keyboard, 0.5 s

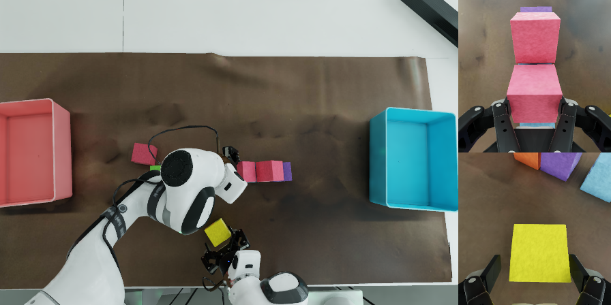R -10 852 -162, -33 83 45, 82 2 57, 87. L 57 790 41, 42 91 2, 5 0 -100, 61. Camera 899, 3 99 13, 100 -3 0

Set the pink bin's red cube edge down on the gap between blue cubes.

L> x40
